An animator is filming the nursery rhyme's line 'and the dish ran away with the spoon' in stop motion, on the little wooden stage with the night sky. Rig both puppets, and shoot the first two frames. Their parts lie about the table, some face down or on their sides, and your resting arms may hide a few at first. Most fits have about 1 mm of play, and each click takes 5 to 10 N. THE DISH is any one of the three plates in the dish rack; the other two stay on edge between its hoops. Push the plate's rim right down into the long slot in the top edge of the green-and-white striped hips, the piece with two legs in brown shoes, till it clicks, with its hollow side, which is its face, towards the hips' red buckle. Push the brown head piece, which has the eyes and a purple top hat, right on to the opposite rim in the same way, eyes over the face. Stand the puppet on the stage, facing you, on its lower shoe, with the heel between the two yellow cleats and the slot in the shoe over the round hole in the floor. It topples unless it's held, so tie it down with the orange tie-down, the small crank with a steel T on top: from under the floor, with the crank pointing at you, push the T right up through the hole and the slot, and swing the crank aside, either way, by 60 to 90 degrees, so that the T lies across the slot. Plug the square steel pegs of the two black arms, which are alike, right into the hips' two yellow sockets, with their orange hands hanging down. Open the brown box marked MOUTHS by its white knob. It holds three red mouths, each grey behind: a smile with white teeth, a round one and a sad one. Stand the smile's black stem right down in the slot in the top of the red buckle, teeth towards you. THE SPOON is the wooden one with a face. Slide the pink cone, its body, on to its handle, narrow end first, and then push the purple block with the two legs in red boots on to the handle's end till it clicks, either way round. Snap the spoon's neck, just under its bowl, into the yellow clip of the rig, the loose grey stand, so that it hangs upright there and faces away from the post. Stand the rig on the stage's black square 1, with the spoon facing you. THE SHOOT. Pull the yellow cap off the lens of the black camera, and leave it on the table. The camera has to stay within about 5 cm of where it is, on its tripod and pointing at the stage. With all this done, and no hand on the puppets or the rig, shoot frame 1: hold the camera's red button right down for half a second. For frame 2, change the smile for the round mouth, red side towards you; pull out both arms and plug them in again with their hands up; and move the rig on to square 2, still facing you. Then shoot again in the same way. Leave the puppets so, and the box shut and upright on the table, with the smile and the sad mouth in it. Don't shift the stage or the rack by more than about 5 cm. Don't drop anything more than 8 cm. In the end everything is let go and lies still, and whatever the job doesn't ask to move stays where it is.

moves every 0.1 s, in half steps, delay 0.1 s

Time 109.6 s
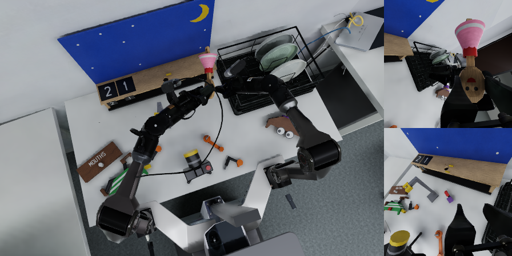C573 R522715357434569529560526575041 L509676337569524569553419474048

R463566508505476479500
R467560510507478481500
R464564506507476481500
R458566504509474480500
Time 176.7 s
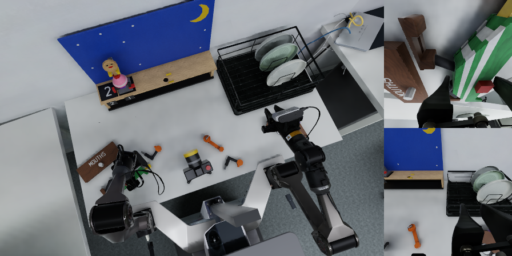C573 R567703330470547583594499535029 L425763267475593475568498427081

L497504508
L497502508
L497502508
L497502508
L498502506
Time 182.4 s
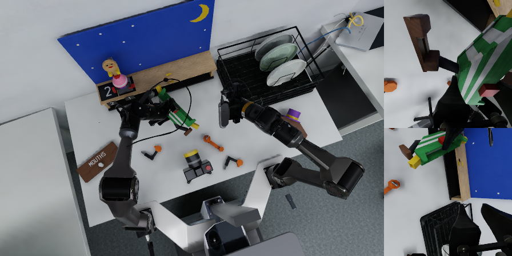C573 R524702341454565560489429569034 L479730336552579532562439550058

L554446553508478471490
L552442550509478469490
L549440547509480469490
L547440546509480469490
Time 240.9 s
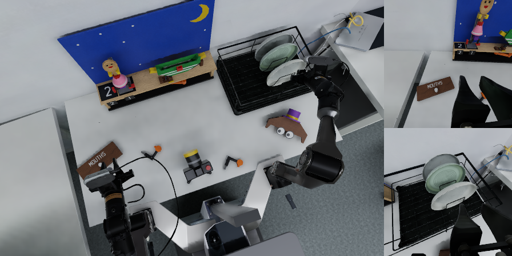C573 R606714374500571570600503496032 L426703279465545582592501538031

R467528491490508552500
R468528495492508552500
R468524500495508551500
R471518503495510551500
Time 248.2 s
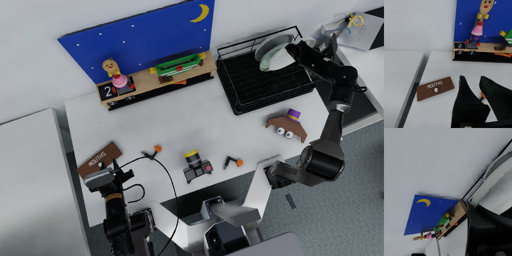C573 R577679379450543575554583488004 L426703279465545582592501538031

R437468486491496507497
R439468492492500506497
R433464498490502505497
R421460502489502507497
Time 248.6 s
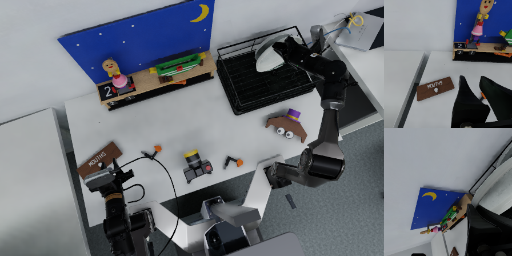C573 R563674377445547569552584484004 L426703279465545582592501538031

R444468504492504506497
R448470509493508508497
R442468514495510509497
R428460517494510511497
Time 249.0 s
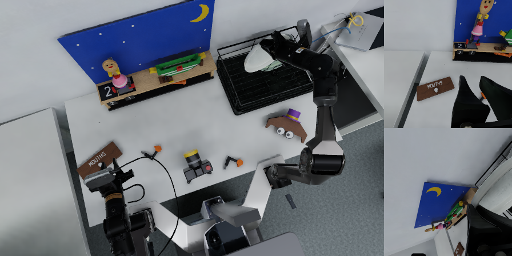C573 R553671377445550566551583479004 L426703279465545582592501538031

R447466513497508509497
R447464513499510510497
R440462513500512513497
R429456515499512515497
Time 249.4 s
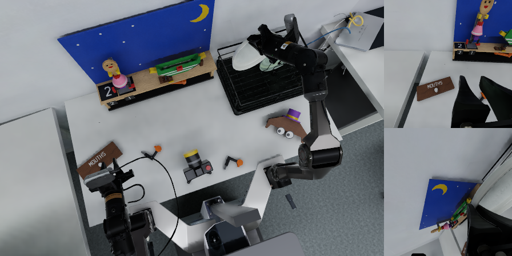C573 R540667379445551566547584474004 L426703279465545582592501538031

R447462511502510513497
R445462511504510514497
R439458510503510516497
R428452511504512518497
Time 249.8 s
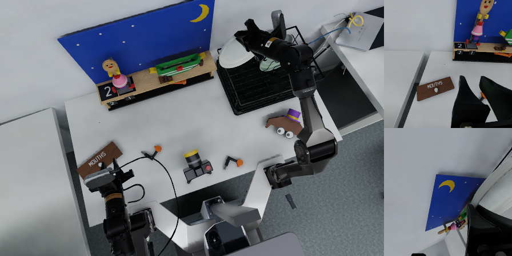C573 R531664379444550566543586471004 L426703279465545582592501538031

R447460507505510517497
R446460504505510517497
R437458503506508519497
R426454506505510523497
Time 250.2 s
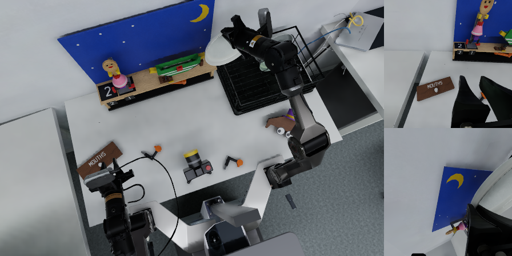C573 R519660380444547568536588469004 L426703279465545582592501538031

R444462504506506519497
R442464501504506518497
R435464498505506521497
R422462498505508523497
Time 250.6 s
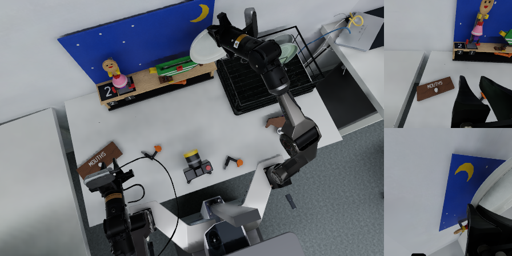C573 R508658380442543569529590468004 L426703279465545582592501538031

R442468497503506520497
R443476499504504518497
R436484501503504520497
R427484504503504520497
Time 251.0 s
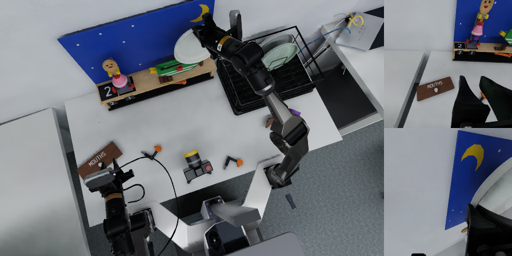C573 R496658379440539570521592467004 L426703279465545582592501538031

R442484501502504518497
R456492504502502513497
R468498508503502510497
R473500512503504510497
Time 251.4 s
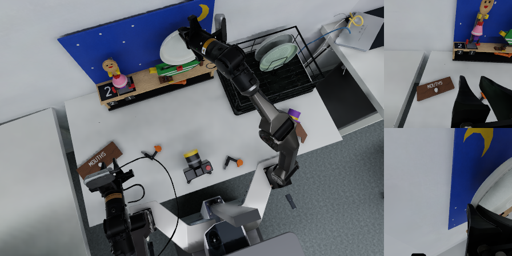C573 R485661379439538569517592465004 L426703279465545582592501538031

R473498510503504510497
R478492507503504510497
R486488504506502508497
R493488502506502508497
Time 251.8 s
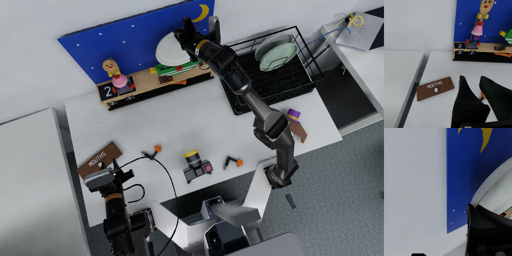C573 R482665381440539570516592463004 L426703279465545582592501538031

R497488503506500508497
R497492501506500506497
R500488500506502506497
R501484498506502508497
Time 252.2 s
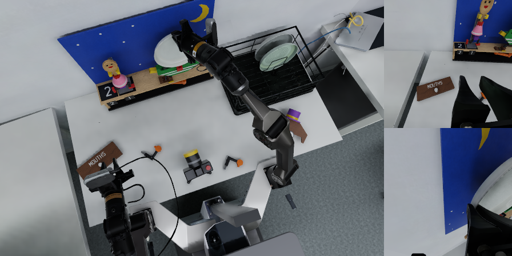C573 R480668381439538570516592464004 L426703279465545582592501538031

R503482499504502508497
R503482499504502506497
R503482499504500506497
R503482499504500506497
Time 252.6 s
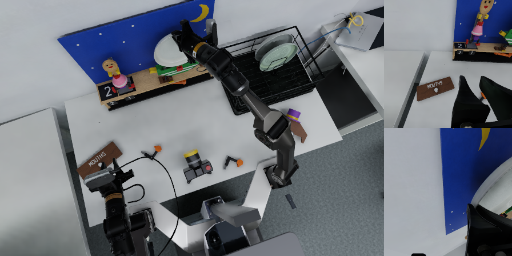C573 R480668382439538570515592464004 L426703279465545582592501538031

R503482499504500506497
R503480497504500506497
R503480497502500505497
R503484497
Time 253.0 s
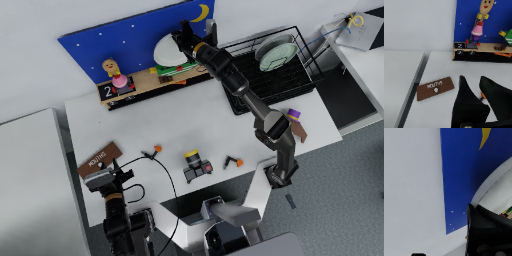C573 R480667382439536570514592465004 L426703279465545582592501538031

R503490499
R501492498
R501494498
hold
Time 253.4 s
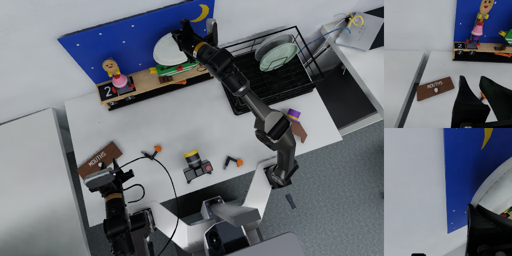C573 R480666381438535570514593465004 L426703279465545582592501538031

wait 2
R500502500
R500506500499498502497
R500510500
R498512499
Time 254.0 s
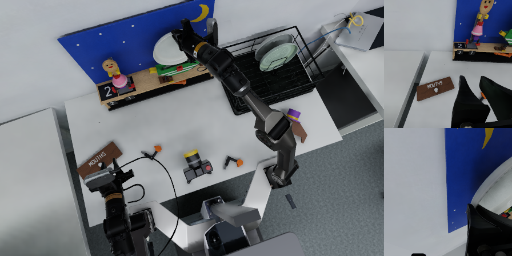C573 R480666381438535570513593465004 L426703279465545582592501538031

R499518504
R499522504
R499526504
R500528506
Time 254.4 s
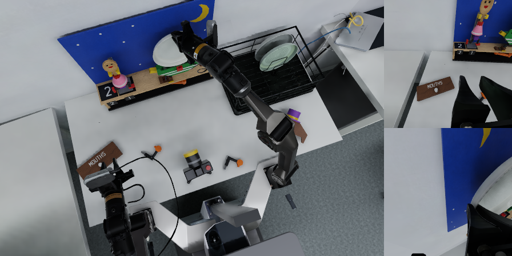C573 R480668380437535570513593465004 L426703279465545582592501538031

R500528506
R500532506
R502536507
R502538507
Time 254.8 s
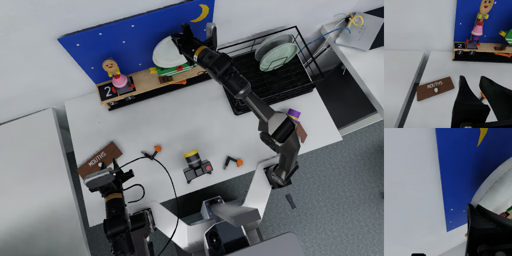C573 R480670380436533570512593466004 L426703279465545582592501538031

R502540507
R502538507
R502536505
R502536505
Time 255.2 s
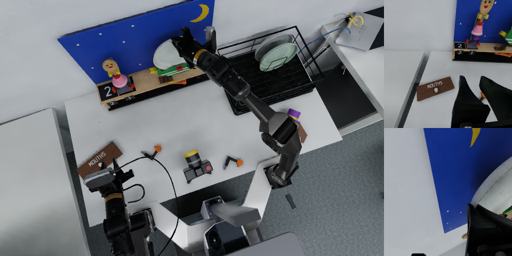C573 R480674381437534570512593466004 L426703279465545582592501538031

R502534505
R501532504
R501528504
R501530503
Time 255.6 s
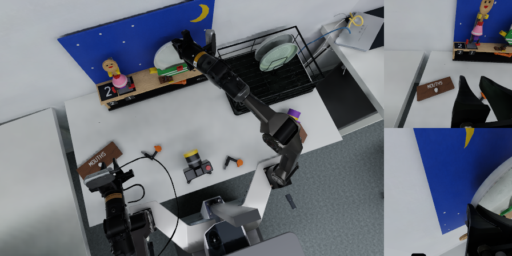C573 R480677381437533570512593466004 L426703279465545582592501538031

R501532503
R501534504
R499534504
R499532504498502495497
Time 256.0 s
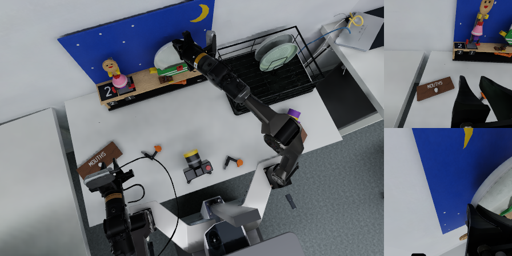C573 R480677381436532570510594467004 L426703279465545582592501538031

R501532504496502494497
R498532506496500494497
R498532506496500494497
R498532506496500492497
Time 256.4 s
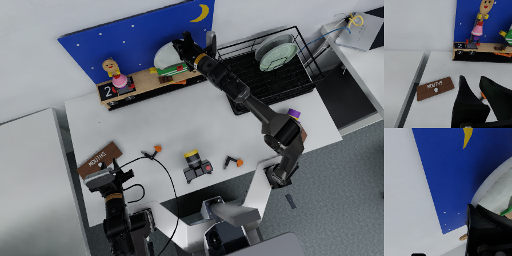C573 R480677380437532571510594467004 L426703279465545582592501538031

R500530506496500494497
R501528504496500494497
R501526504498500495497
R501522504
